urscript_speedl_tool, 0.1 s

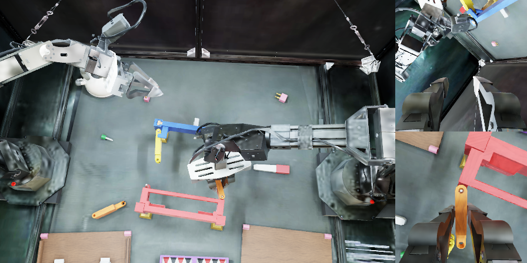R 69 815 142, 6 96 -27, -97 -1 -23, 14. L -82 599 320, 87 49 -6, -29 60 75, 35. Camera 924, 1 94 35, 100 -1 0

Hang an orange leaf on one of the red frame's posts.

speedl(in_tool([0.000, -0.003, 0.003, -0.02, 0.01, 0.04]), a=5) # right
rq_move(134) # right
speedl(in_tool([0.097, -0.016, 0.031, -0.08, 0.29, -0.08]), a=5) # left
rq_move(111) # left
